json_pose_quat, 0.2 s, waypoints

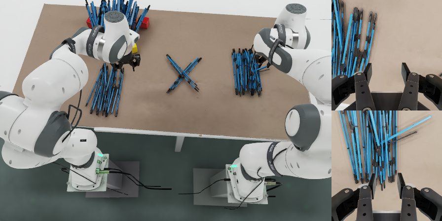R 469 -444 151, -1 -6 -100, 0 -100 6, 37. L 404 221 138, -1 1 -100, 24 -97 -2, 55. Camera -188 -4 1097, 38 2 -93, 7 -100 0
{"right": {"position": [0.469, -0.444, 0.151], "rotation": [0.030, 1.000, -0.003, -0.003], "gripper": 0.037}, "left": {"position": [0.404, 0.221, 0.138], "rotation": [0.007, -0.992, -0.122, 0.006], "gripper": 0.055}}

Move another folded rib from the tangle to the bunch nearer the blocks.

{"right": {"position": [0.468, -0.453, 0.175], "rotation": [-0.002, 1.000, -0.007, 0.002], "gripper": 0.038}, "left": {"position": [0.447, 0.135, 0.117], "rotation": [-0.005, -0.979, -0.205, 0.016], "gripper": 0.054}}
